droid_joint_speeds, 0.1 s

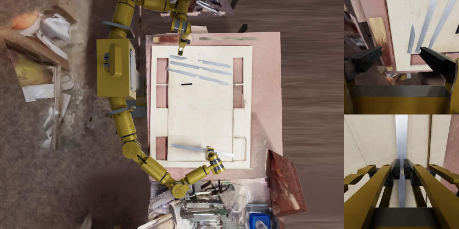R joints -5 33 -2 -68 88 82 38, 488 -507 41, 2 0 -100, -19 -98 0, 8. L joints 17 81 -35 -100 -84 124 -95, 310 223 136, -11 0 -99, -11 -99 1, 91. Camera 278 -312 2025, -2 4 -100, 100 -2 -2

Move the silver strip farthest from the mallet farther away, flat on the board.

[-0.01, 0.01, 0.00, 0.00, 0.00, -0.01, 0.01, 0.99, 0.00, 0.00, 0.00, 0.00, 0.00, 0.00, 0.00, 0.00]
